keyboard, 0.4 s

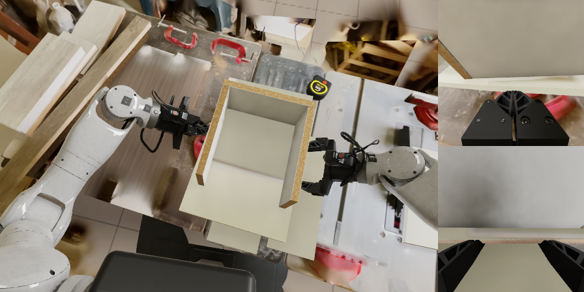R 223 768 213, -78 59 21, 26 1 97, 89. L -30 763 317, 84 54 -5, -16 16 -97, 0. Camera 801, 0 94 34, 100 0 0

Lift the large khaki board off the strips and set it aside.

R> a22 w4 L> a22 f1 w4 j1
